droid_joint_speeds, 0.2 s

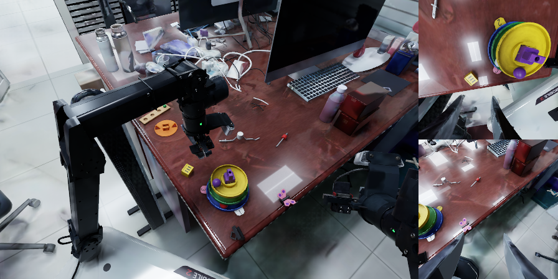R joints 0 55 57 -41 -11 -8, 294 -266 210, 74 19 -65, 25 -97 0, 57. L joints -30 109 110 -86 1 19, 322 114 146, 1 -5 -100, -75 -67 2, 44. Camera -43 -61 654, 61 24 -75, 36 -93 0

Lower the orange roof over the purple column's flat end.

[0.00, 0.00, 0.00, 0.00, 0.00, 0.00, 0.35, 0.80, 0.09, 0.05, 0.07, 0.20, 0.95, 0.48]
